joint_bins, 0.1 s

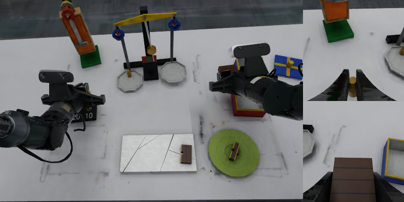R joints 22 92 -34 33 -16 -22, 373 -191 94, 75 12 -65, 12 -99 -5, 46. L joints -18 102 -25 -14 -45 -1, 376 219 80, 86 -8 -50, -8 -100 2, 8. Camera 17 -2 569, 52 5 -85, -2 -100 -7

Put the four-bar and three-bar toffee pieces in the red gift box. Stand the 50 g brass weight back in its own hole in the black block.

127 125 131 136 127 123 92 130 129 132 126 123 127 0
